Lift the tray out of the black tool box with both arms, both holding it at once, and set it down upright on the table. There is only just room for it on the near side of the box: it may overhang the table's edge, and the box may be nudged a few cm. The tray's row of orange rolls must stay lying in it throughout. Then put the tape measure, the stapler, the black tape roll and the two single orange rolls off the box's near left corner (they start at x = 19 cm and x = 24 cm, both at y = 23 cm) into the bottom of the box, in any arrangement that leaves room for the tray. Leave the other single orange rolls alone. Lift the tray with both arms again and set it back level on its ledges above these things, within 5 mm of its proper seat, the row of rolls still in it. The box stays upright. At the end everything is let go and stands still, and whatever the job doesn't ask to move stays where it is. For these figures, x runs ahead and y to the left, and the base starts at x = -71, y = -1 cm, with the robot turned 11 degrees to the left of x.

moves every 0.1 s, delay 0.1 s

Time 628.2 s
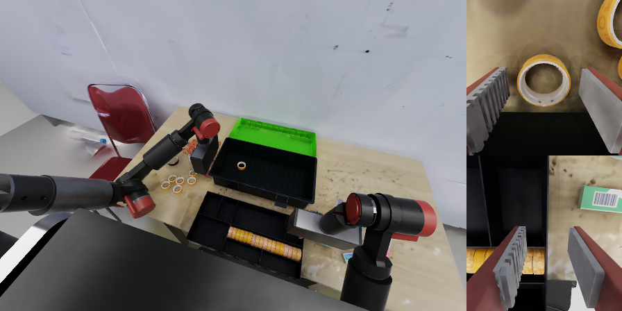C551 R553647290505599513595500470028e555624234 L474662359500600500530500596047e427616316 E518552

hold
hold
L500500500500500500460
L500500500500500500460
L500500500500500500463
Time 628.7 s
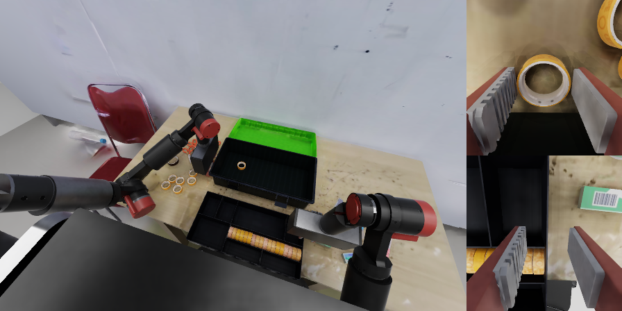C551 R553647290505599513595500470028e555624234 L474662359500600500530500596033e427616316 E518552

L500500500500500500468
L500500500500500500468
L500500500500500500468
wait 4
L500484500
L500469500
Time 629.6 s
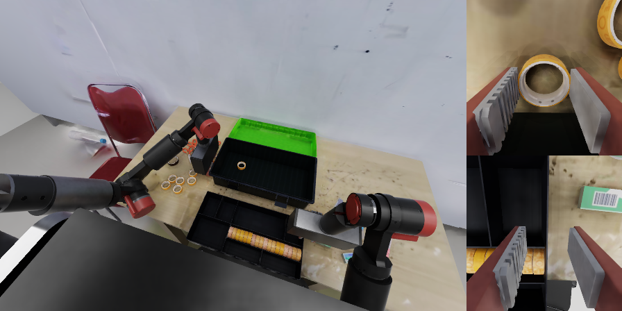C551 R553647290505599513595500470028e555624234 L473660359499600500530500595033e428614317 E518552

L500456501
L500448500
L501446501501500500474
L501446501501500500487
